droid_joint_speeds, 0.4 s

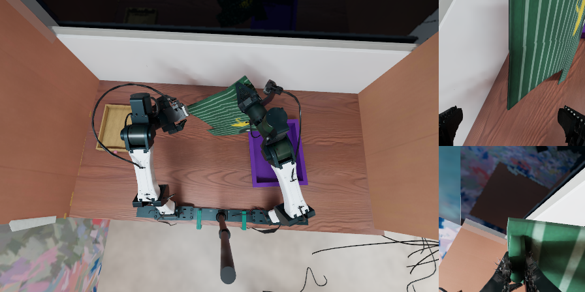R joints 25 98 125 -26 -9 63, 436 -29 564, 84 54 2, 27 -38 -89, 11. L joints 3 106 142 -84 31 65, 404 193 429, 62 -45 -64, -78 -42 -46, 81. Camera 73 19 1164, 26 1 -97, 4 -100 0

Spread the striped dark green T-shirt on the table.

[0.00, 0.00, 0.00, 0.00, 0.00, 0.00, 1.00, -0.08, 0.08, -0.05, 0.10, -0.06, -0.04, 0.17]
